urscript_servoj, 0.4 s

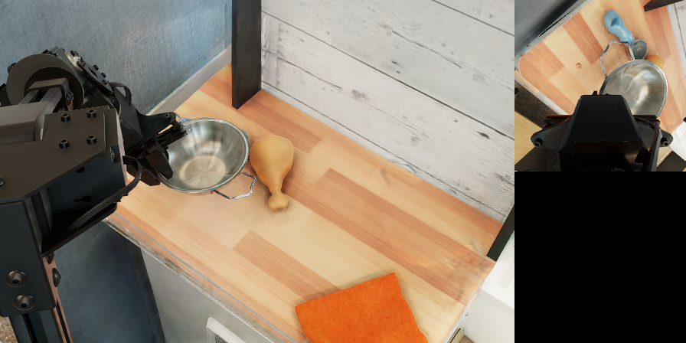R joints 51 18 17 -30 56 13, 256 225 68, 34 -24 -91, 75 -51 42, 6. Camera -2 -120 614, 46 39 -80, 64 -77 0
servoj([0.8976, 0.3176, 0.3042, -0.5271, 0.9783, 0.2286])
rq_move(222)

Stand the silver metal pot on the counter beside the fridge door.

servoj([0.9471, 0.3664, 0.3250, -0.5545, 0.9137, 0.2747])
rq_move(255)
